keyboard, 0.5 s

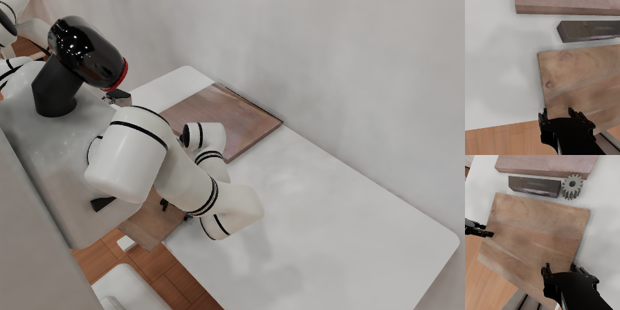R -151 865 629, -27 96 8, 91 28 -29, 59. L -383 864 813, 3 97 -25, 70 -20 -68, 59. Camera 894, 0 71 70, 100 -1 0

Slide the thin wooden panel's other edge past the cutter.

R> a44 w34 L> a45 f1 w35
